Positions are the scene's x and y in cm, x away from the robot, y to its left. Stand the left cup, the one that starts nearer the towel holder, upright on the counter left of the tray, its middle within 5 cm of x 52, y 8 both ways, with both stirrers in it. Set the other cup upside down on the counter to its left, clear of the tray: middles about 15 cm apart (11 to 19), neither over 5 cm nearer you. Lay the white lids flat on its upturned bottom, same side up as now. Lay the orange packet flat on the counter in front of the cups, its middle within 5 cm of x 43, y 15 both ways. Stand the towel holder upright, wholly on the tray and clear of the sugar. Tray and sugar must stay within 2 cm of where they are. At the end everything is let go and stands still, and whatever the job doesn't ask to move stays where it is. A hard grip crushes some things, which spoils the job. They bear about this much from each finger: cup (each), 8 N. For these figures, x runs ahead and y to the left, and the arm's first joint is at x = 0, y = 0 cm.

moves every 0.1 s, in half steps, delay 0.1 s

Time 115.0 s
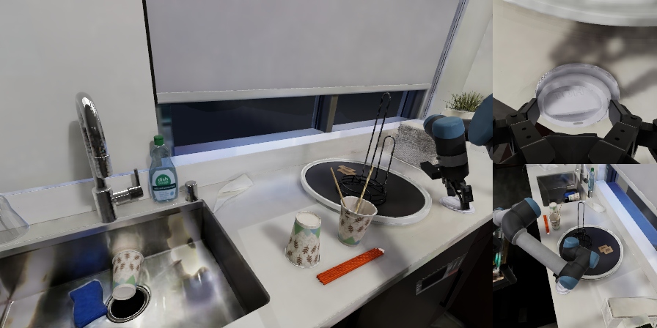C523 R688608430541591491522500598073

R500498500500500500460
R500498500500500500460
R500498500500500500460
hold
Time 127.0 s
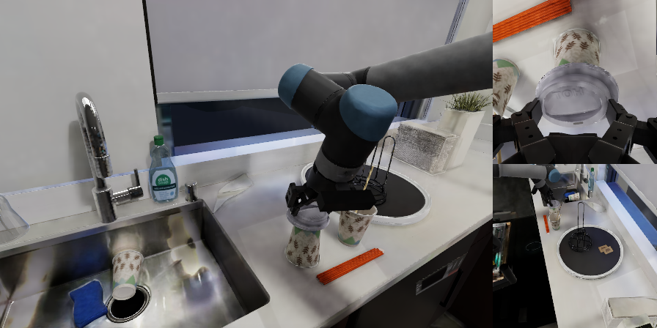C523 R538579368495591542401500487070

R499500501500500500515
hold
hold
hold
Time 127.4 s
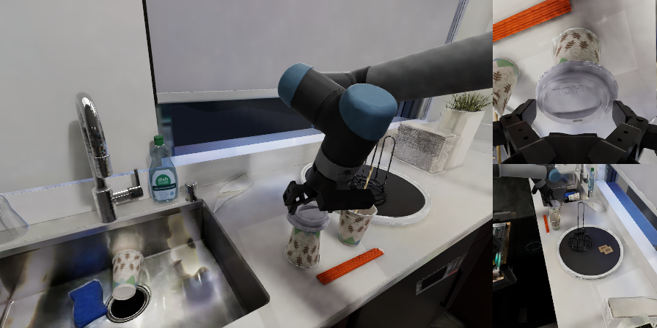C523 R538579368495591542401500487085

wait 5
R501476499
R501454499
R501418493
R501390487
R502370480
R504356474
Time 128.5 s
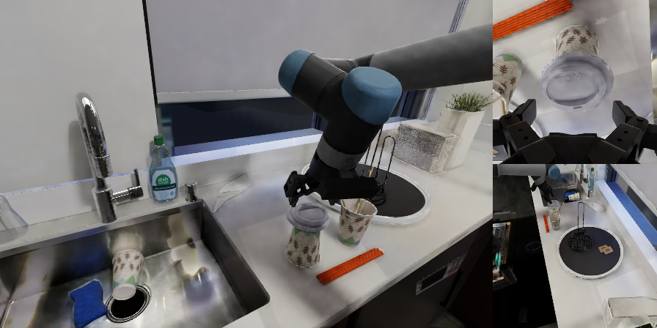C523 R538571368495591541401500487085

R504356471
R506358470
R505392477
R503426484
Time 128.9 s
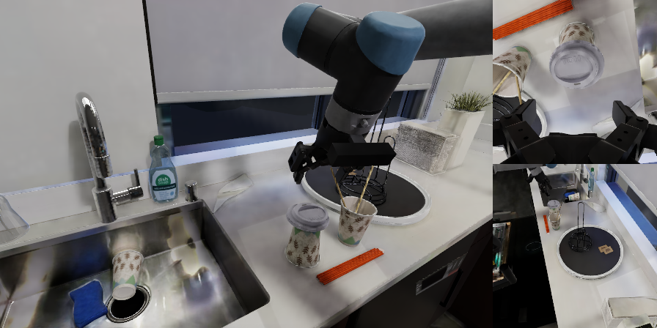C523 R538555365495591541401500487085

R504456490
R503476494
R501486496
R501492499
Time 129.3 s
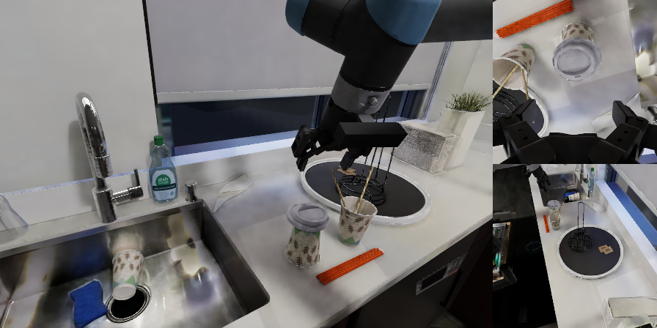C523 R538548363495591541401500487085

R500496500
hold
hold
hold
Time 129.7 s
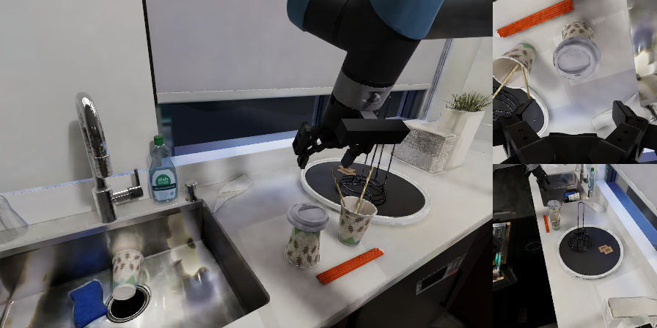C523 R539547363495591542401500487085

hold
hold
hold
hold
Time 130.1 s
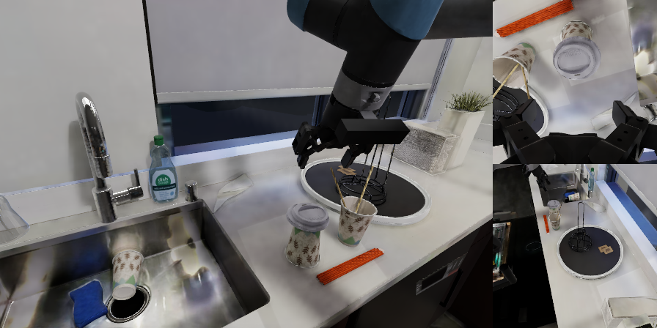C523 R538547363494591542401500487085

hold
hold
hold
hold
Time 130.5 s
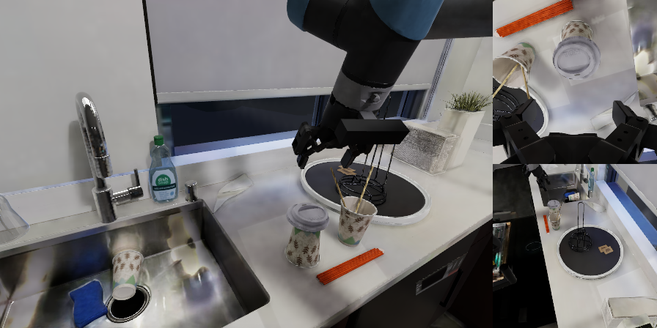C523 R538547363494591542401500487085

hold
hold
hold
hold
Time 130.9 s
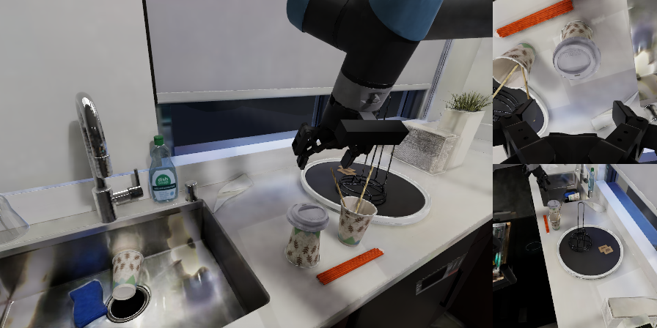C523 R538547363495591542401500487085

done
